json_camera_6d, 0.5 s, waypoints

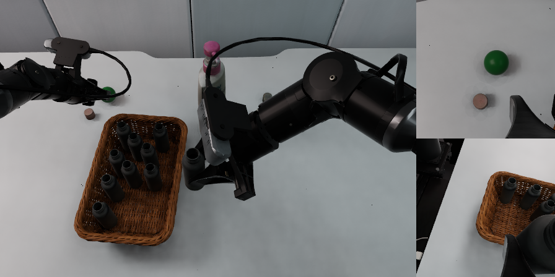R -18 45 491, -74 46 49, -16 -83 54, 30. L -262 -104 744, 10 -5 99, 98 18 -9, 27. Camera 696, -1 -55 -84
{"right": {"position": [-0.018, 0.045, 0.491], "rotation": [-0.652, -0.325, -0.685, -0.158, -0.826, 0.542], "gripper": 0.030}, "left": {"position": [-0.262, -0.104, 0.744], "rotation": [0.176, -0.982, -0.069, 0.979, 0.182, -0.093], "gripper": 0.027}}

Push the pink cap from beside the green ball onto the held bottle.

{"right": {"position": [-0.018, 0.048, 0.490], "rotation": [-0.652, -0.329, -0.683, -0.162, -0.820, 0.549], "gripper": 0.018}, "left": {"position": [-0.318, -0.074, 0.792], "rotation": [0.267, -0.962, -0.054, 0.942, 0.272, -0.195], "gripper": 0.044}}
